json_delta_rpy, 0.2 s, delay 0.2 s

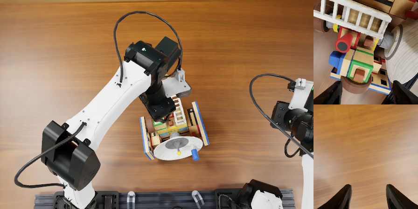R 236 -322 195, 48 -12 -87, -25 -97 0, 38. L 245 18 172, -22 -18 -96, -84 -46 28, 53. Camera 33 30 903, 31 0 -95, -2 -100 0

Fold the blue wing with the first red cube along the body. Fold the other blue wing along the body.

{"right": {"position": {"x": 4.9, "y": 16.6, "z": -1.0}, "rotation": {"roll": 0.9, "pitch": 3.6, "yaw": 1.7}, "grip": 0.36}, "left": {"position": {"x": -2.7, "y": 3.9, "z": 2.6}, "rotation": {"roll": 0.7, "pitch": 0.4, "yaw": 4.2}, "grip": 0.44}}
